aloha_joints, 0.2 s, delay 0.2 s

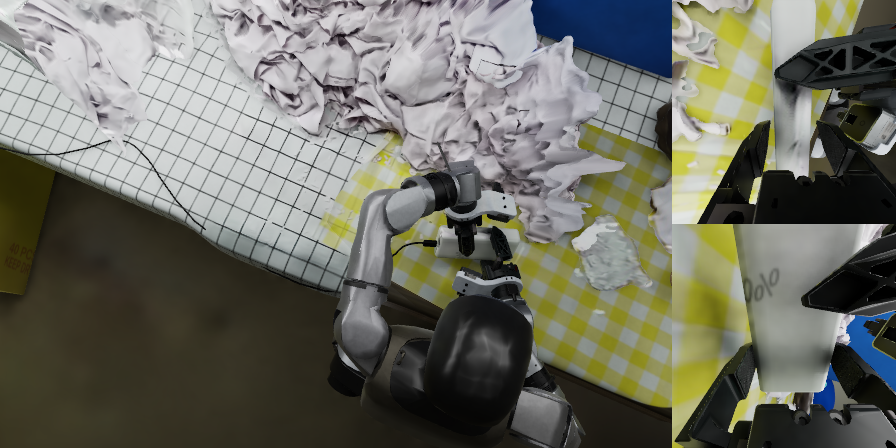R joints -8 -30 42 -31 -68 27 30, 276 -33 65, 80 43 -43, 41 13 90, 72. L joints -106 31 -106 27 -82 52 -55, 260 10 81, -33 -37 -87, -84 -30 45, 52. Camera -27 161 1154, 20 8 -98, 39 -92 0
[-1.852, 0.534, -1.858, 0.473, -1.436, 0.911, -0.963, 0.63, -0.143, -0.522, 0.740, -0.535, -1.182, 0.476, 0.519, 0.87]

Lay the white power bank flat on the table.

[-1.855, 0.538, -1.862, 0.475, -1.431, 0.909, -0.962, 0.63, -0.143, -0.522, 0.740, -0.535, -1.182, 0.475, 0.519, 0.36]
